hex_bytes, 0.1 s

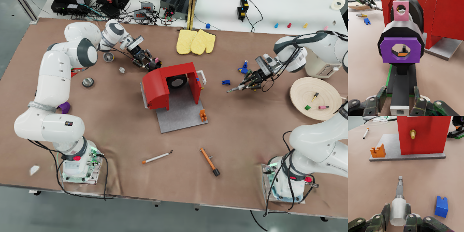R 416 1034 709, -76 60 -26, -29 3 95, 24. L -147 1087 897, 68 49 -54, -62 -1 -79, 44. Camera 1110, 1 90 44, 100 -1 0

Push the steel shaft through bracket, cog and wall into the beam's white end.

800800800800800800FEF8008008008008008007AB
